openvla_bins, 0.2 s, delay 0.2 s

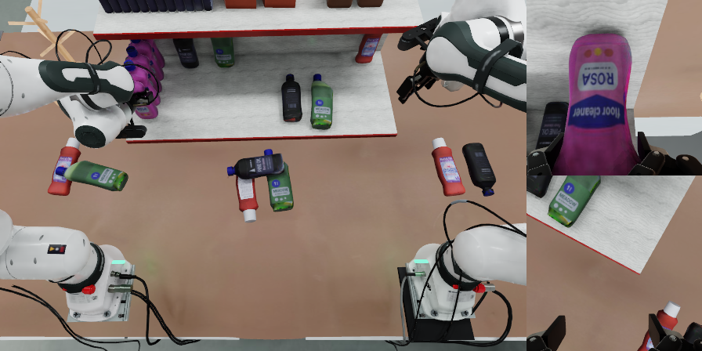R 418 -225 873, 1 36 93, 86 -48 18, 88. L -433 -285 1067, -4 -54 84, -100 3 -2, 77. Camera 1044, 0 -36 -93

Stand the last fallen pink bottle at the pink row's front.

128 128 128 128 128 128 254 128 128 128 128 128 128 109
